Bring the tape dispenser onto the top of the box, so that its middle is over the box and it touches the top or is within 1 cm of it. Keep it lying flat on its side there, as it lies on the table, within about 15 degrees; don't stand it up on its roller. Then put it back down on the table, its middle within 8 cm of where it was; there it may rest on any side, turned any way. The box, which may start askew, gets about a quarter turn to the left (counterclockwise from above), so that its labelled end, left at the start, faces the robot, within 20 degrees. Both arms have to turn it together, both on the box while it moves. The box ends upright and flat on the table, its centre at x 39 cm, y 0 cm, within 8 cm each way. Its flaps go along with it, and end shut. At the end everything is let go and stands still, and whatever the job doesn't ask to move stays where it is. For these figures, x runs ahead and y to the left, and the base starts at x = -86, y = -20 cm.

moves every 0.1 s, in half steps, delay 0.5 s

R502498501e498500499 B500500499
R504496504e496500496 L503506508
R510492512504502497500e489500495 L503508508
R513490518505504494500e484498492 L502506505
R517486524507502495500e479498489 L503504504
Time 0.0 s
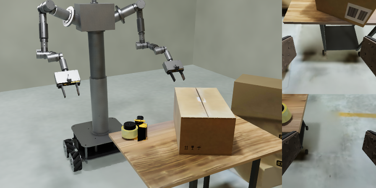C520 R392651664533566433410500456078e322615794 L574659772533565432410500456078e512616908 E500539

R517486533509504496500e473498487 L503504504
R521486542509504496500e467496486
R521490551509504496500e461496485
R517496560511506496500e457494483
R513504567513508497500e455492482
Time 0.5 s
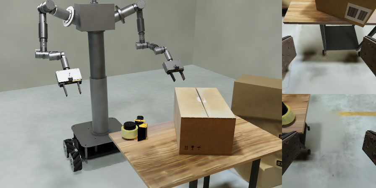C520 R395649667534567434410504458078e319614793 L574659772533565432410500456078e512616908 E500539

R507510575514510498500e454490481
R500518585515510501500e451488482
R492524592515510501500e449486481
R481532596514514503500e446484482
R469540601515514505500e446482482
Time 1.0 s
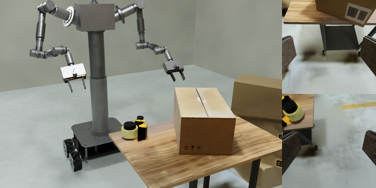C520 R400647681534571438408512464078e310613789 L574659772533565432410500456078e512616908 E500539

R458542602515514505500e446480482
R447546601514518507500e446478482
R436546600513518509500e451476482
R429544596512518511500e453476483
R422542593512518513500e456476485
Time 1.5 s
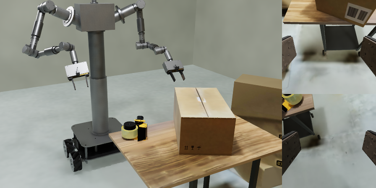C520 R398652705527579445404517477078e297610785 L574659772533565432410500456078e512616908 E500539

R419536585510518512500e458474486
R417532577508518511500e459474488
R418526569505516512500e462476490
R425522561504514511500e469478491
R435516550503512508500e473480491
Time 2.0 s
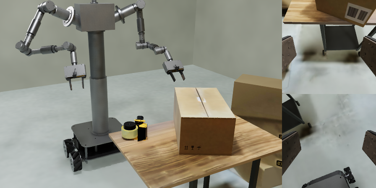C520 R383664732513586452401512495078e284604781 L574659772533565432410500456078e512616908 E500539

R445510537503510508500e479484494
R458508526502508505500e485488495
R475504514e490492497
R489502504e496496498
R496502498
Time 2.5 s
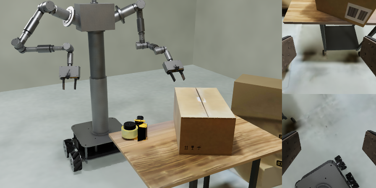C520 R364671751499590456401504511078e274599778 L574659772533565432410500456078e512616908 E500539

R497500496
R497500496
hold
hold
hold
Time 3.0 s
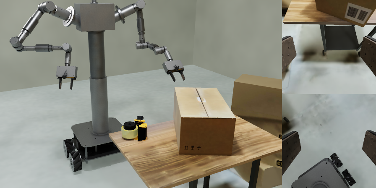C520 R356672757495590457401501515078e271596778 L574659772533565432410500456078e512616908 E500539

hold
L496498498e500500500
L490496493499498506500e504500496
L478492482498498513500e510498489
L464488473496496516500e513498484
L454482466496494521500e515498479
L444480460496494525500e521496472
L433476455497494528500e523494467
L423474457500494531500e526492462
L414470457502492532500e528490458
L408468460505490534500e530488454
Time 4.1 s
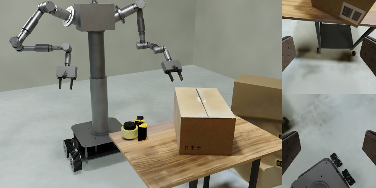C520 R356672757494590457401501515078e271596778 L568659769528568432412490453078e514616905 E500539

L401468466507492535500e531486453
L398468476510490534500e531484453
L398470484515488532500e531482451
L398470493518488531500e531478446
L402470504520488528500e531476448
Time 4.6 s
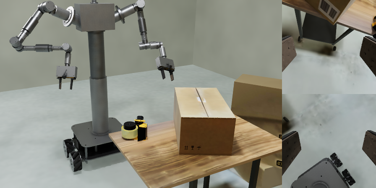C520 R356672757494590457401501515078e271596778 L548653759513574434423466446078e520614897 E500539

L407474516524486523500e529474447
L414478524526484520500e529472447
L424478531526484515500e527470451
L434480538526484511500e524470452
L444482545528482507500e522468453
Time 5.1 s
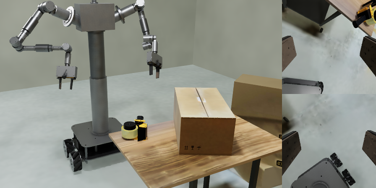C520 R356672757494590457401501515078e271596778 L521646755495583445444452433078e528609884 E500539

L455486549528482503500e521468454
L466486550526482497500e520466456
L477486551525482495500e518468460
L486484551524482492500e514468462
L492486547521484490500e513470466
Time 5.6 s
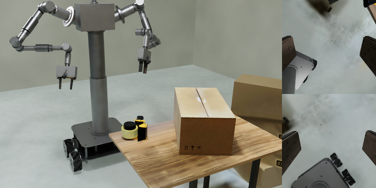C520 R356672757494590457401501515078e271596778 L501641764489593465464463414078e535602871 E500539

L497486541517486488500e512474472
L502488537514486489500e510476476
L504488531512488490500e510480480
L505490525509490491500e507484486
L504494518505494494500e505488489
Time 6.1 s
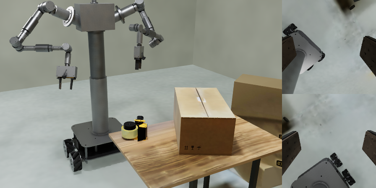C520 R356672757494590457401501515078e271596778 L494638778496599487480486403078e539594861 E500539

L502496510504496497500e503494495
L501498503e500498496
hold
hold
hold
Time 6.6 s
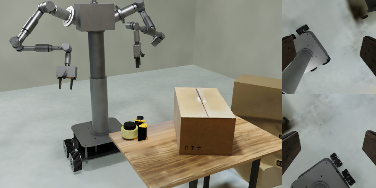C520 R356672757494590457401501515078e271596778 L494635786505600498491499400078e541589856 E500539

hold
B505502500
B509505500
B513507500
B516509500
B517509500
B517509501
B517510501
B517510501
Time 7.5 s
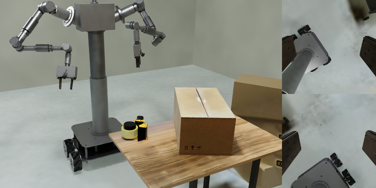C520 R357672756494590457401501515078e272596777 L495634786506600499492500400078e543588854 E500539

B516510500
B516509500
B516509501
B517509501
B517509501
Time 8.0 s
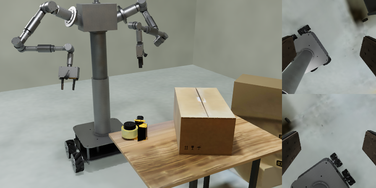C520 R362672753494590457401501515078e277596773 L500634783506600499492500400078e548588851 E500539

B517510501
B517510500
B517510500
B517509501
B517509501
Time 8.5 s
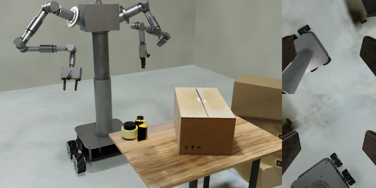C520 R367672749494590457401501515078e282596770 L505634779506600499492500400078e553588847 E500539

B516509501
B516509501
B516509501
B517509500
B517510500
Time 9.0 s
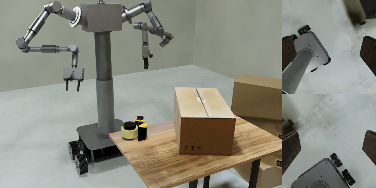C520 R373672745495590457401501515078e287596766 L510634776506600499492500400078e558588844 E500539

B517510501
B517510501
B516509501
B516509501
B516509501
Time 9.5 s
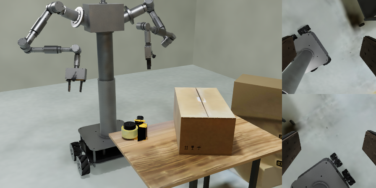C520 R378672742495590457401501515078e292596762 L516634772506600499492500400078e563588841 E500539

B517509501
B517509500
B517510500
B517510501
B516510501
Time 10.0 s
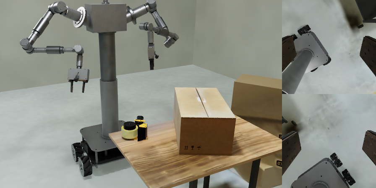C520 R383672738495590457401501514078e298596759 L521634769506600499492500400078e568588837 E500539

B517509501
B516509501
B517509501
B517509501
B517509501
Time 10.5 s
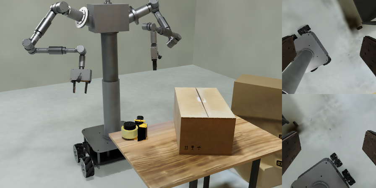C520 R388672735495590457401501514078e303596755 L526634765506600499493500400078e573588834 E500539

B517509501
B516510500
B516510500
B516510501
B517509501
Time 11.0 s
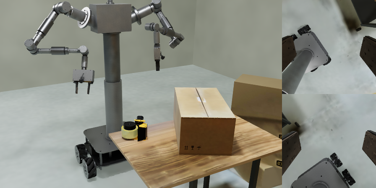C520 R394672731495590457401501514078e308596751 L532634762506600499493500400078e579588831 E500539

B517509501
B517509501
B517509501
B516509501
B516509501
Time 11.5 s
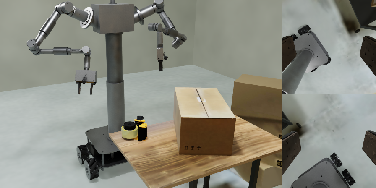C520 R399672727495590457401501514078e313596747 L537634759506600499493500400078e584588827 E500539

B516510501
B517510500
B517510500
B517509501
B517509501
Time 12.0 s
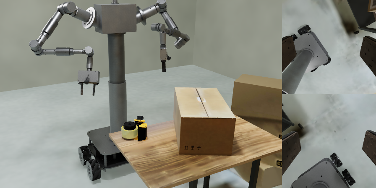C520 R404672724495590457401501514078e319596743 L542634755506600499493500400078e589588824 E500539

B517509501
B517509501
B516510501
B516510501
B516510501
